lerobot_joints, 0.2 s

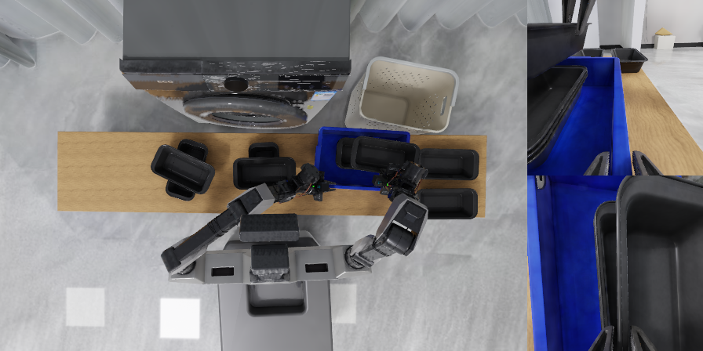R joints -31 89 -34 -4 22 -104, 277 -445 469, 36 0 -93, 92 -18 35, 8. L joints -61 158 -116 -12 -20 39, 227 -269 388, -9 -86 -50, -99 11 -1, 13. Camera 298 -15 1600, -1 2 -100, -4 -100 -2
{"right_j1.pos": -31.5, "right_j2.pos": 89.3, "right_j3.pos": -34.1, "right_j4.pos": -4.0, "right_j5.pos": 22.4, "right_j6.pos": -104.4, "right_grip.pos": 9, "left_j1.pos": -60.8, "left_j2.pos": 157.9, "left_j3.pos": -115.6, "left_j4.pos": -12.0, "left_j5.pos": -19.7, "left_j6.pos": 38.8, "left_grip.pos": 14}

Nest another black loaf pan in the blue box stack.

{"right_j1.pos": -22.2, "right_j2.pos": 93.8, "right_j3.pos": -29.8, "right_j4.pos": -14.2, "right_j5.pos": 18.7, "right_j6.pos": -102.1, "right_grip.pos": 0, "left_j1.pos": -60.9, "left_j2.pos": 158.1, "left_j3.pos": -115.7, "left_j4.pos": -11.7, "left_j5.pos": -19.5, "left_j6.pos": 38.8, "left_grip.pos": 0}
